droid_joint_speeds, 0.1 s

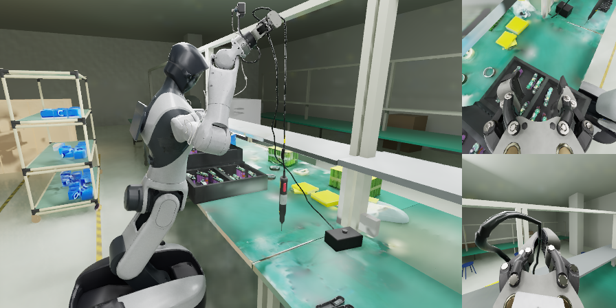R joints -68 -3 149 -114 -27 29 44, 275 -532 971, 70 -37 61, -43 -90 -5, 6. L joints 58 -9 -62 -126 9 -19 -32, 394 161 394, 45 -72 -53, -85 -53 0, 69. Camera -332 -1364 714, 43 87 -25, 89 -45 0

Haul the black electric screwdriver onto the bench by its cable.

[0.00, 0.00, 0.00, 0.00, 0.00, 0.00, 0.00, 1.00, 0.00, 0.00, 0.00, 0.00, 0.00, 0.00, 0.00, 0.42]
